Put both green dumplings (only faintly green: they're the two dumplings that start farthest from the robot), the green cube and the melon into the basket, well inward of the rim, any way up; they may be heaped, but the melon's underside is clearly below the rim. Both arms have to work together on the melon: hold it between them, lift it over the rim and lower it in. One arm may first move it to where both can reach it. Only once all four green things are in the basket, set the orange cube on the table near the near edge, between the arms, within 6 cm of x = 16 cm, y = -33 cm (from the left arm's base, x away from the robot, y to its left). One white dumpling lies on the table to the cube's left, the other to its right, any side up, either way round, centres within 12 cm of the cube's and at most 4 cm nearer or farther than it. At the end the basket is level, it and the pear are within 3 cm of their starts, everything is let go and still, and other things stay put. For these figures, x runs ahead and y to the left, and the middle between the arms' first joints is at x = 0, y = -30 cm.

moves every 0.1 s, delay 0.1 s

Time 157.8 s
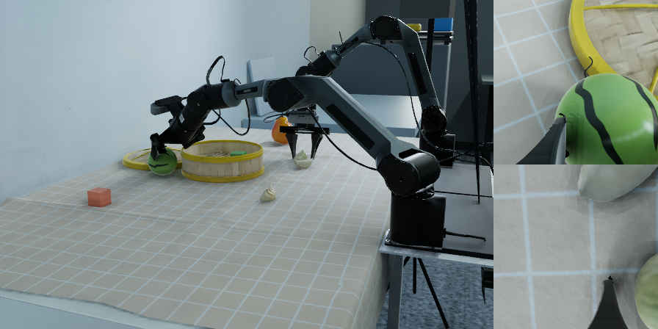C515 R537593630492597476407502537043 L446579596455566560573487568088

L506529496494501496500
L506529496494501496500
L506528496494502496500
L506529496494502496500
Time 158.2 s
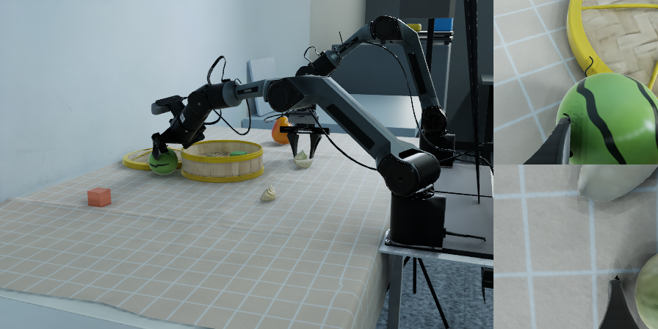C515 R537593630492597476407502537042 L446579597455566560572488568088

R500500500500500500472 L506528496495502496479
R500500500500500500472 L506529496495502496479
R500500500500500500486 L504529494494502496490
R500500500500500500492 L504530492494501495500
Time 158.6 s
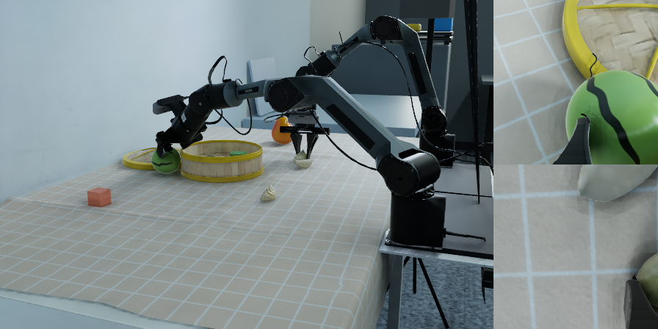C515 R537593630492597476407502537022 L446579597455565561572487568068

R500500500500500500492 L506529493494502495500
R500500500500500500492 L507529494493502495500
L507527494494502495500
L507527495494502495500
L506525495494502496500
L507525495494502496500
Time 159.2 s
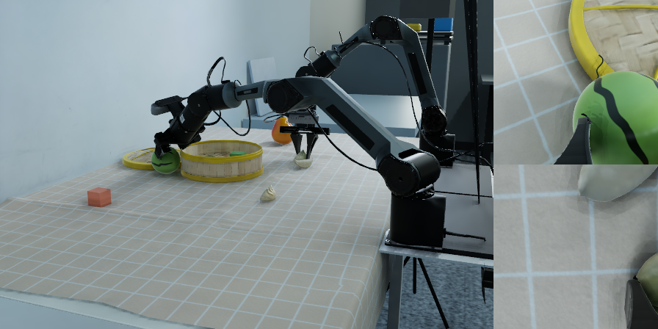C515 R537593630492597476407502537022 L445579597454565561572487568068

L508525495494502496500
L508525496494502496500
L508525496494502496500
L508525495494502496500
L509525495494502496515
L510525493494502496515
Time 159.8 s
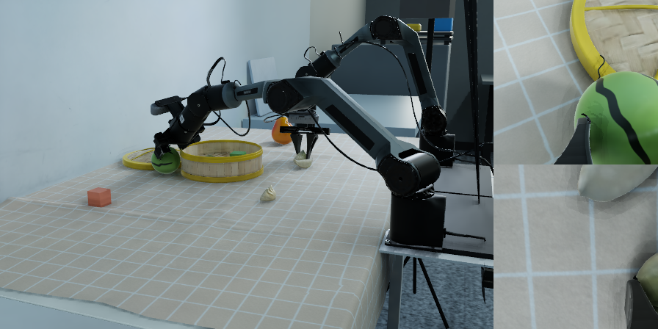C515 R537593630492597476407502537022 L445579596454565560572488569075

L512525493494502495519
L515524494494503495512
L518524495494504495511
L520524496494505495507
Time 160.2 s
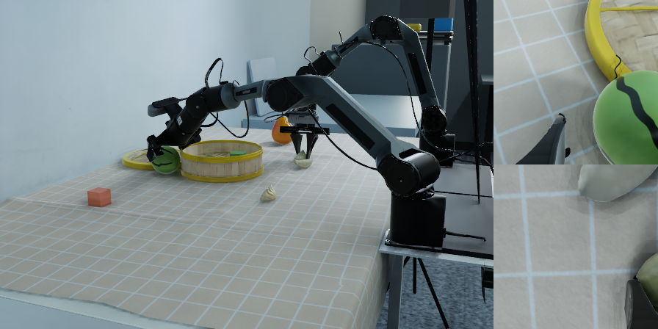C515 R537593630492597476407502537022 L443579594452564559570487571096

L520516498494505495500
L520508500493506495500
L519498501495504493500
L518489501498502492500
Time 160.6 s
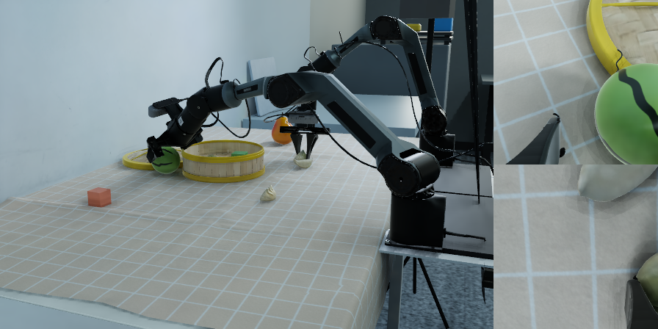C515 R537593630492597476407502537022 L445580593453566559570486571099

L514485502504498490500
L510480503508495490500
L505479502512493490500
L502478501515491490500
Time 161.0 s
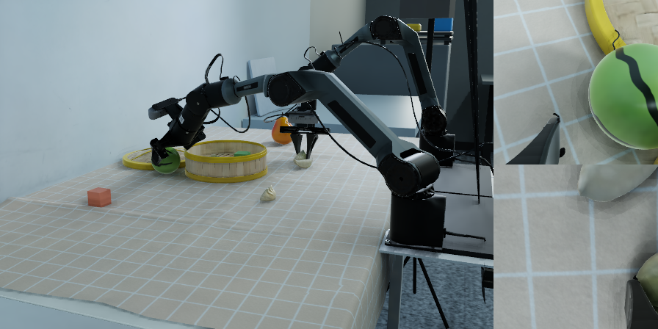C515 R537593630492597476407502537022 L448581591459570558564477573099

L498476501516490491500
L494473502517489492500
L493470502517489493500
L491467502516489495500
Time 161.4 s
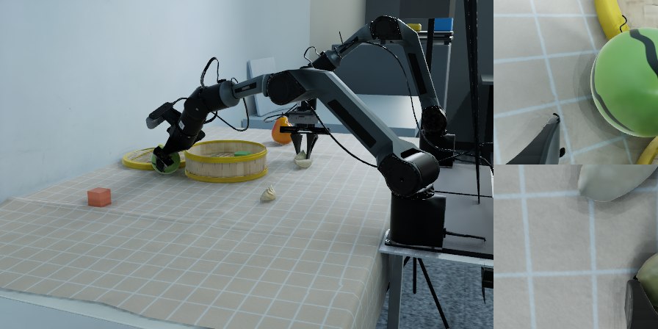C515 R537593630492597476407502537022 L449582590463569562552460575099

L491466503514491498500
L491465504513492500500
L493465505510495502500
L493466504508496504500
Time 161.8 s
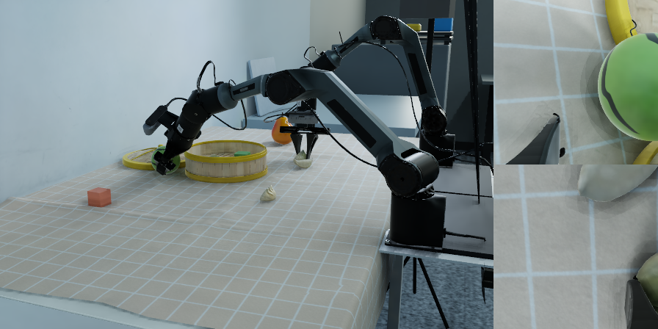C515 R537593630492597476407502537022 L448582590463567565544451575099

L494466504507497505500
L494466504506497505500
L494466505506498505500
L495472504505498504500
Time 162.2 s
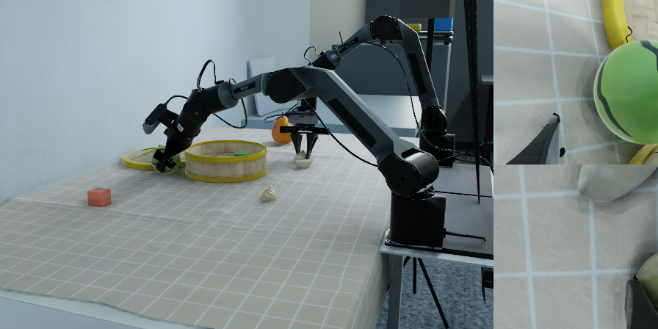C515 R537593630492597476407502537022 L447579590461565566544450575099

L496481504504499503500
L498490502
L499496501
L500499501
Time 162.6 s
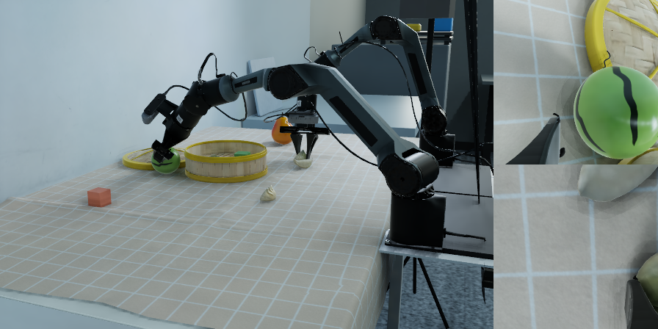C515 R537593630492597476407502537022 L446574591459561567543448574099

hold
hold
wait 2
L497508505501501499500
L493514510503502498500
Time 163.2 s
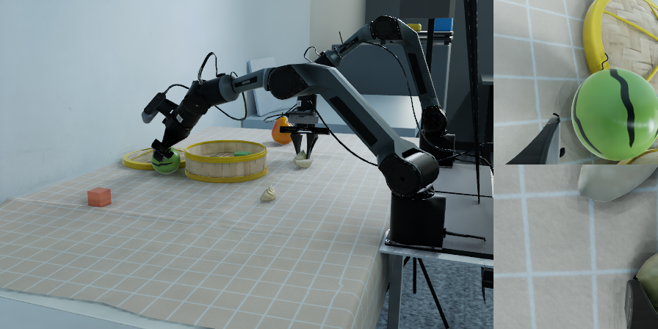C515 R537593630492597476407502537022 L445573592458560568544448573099

L493521512503503497495
L495527511502503495495
L497526508501503495500
L498521507500502496500
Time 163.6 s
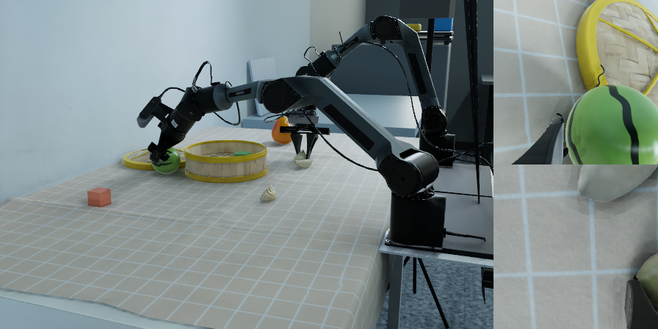C515 R537593630492597476407502537022 L442577596460557572545444570095

L499518505500501497500
L500516505
L500517504499501498495
L500517505499501497495
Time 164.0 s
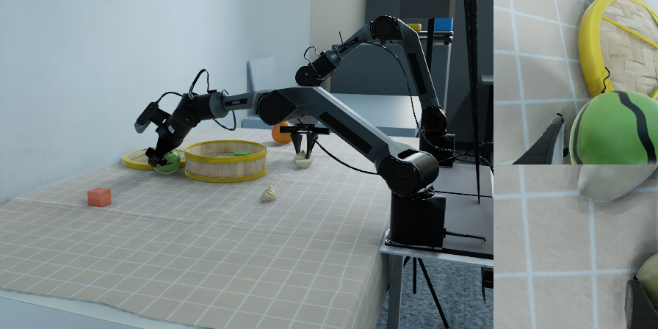C515 R537593630492597476407502537022 L441579598460556573545443569093

L500518504498501497500
L501516502498501497500
L503515500498501498495
L504513500498501498495
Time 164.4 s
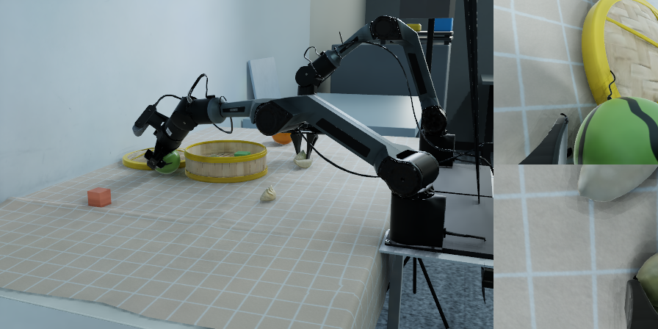C515 R537593630492597476407502537022 L440581599461556573544442569088

L503512500498501498500
L503510500
L503510500
L503510500
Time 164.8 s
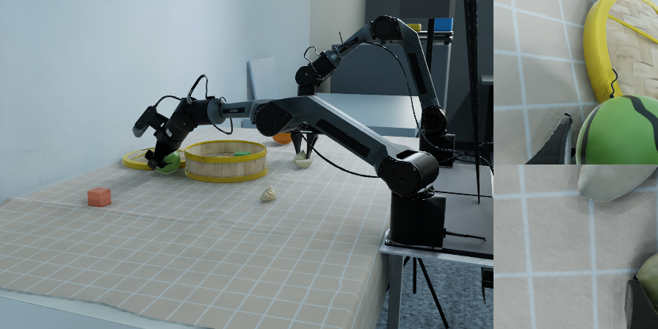C515 R537593630492597476407502537022 L440581599461557573544442569086

L503509500498500498479
L502506500499500499479
L501502500499500499490
L501502500499500500495
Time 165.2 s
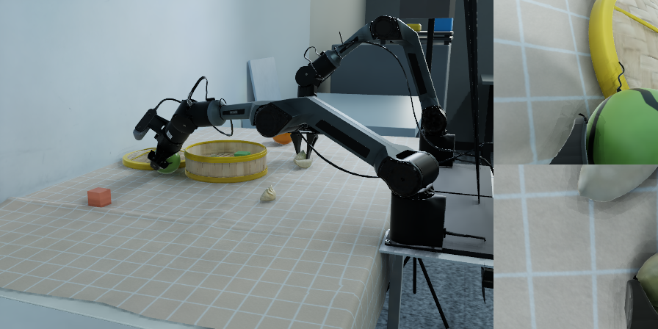C515 R537593630492597476407502537022 L440583598462558572544442569071

L501502500499500500495
L501502500500500500495
L501502500500500500505
hold
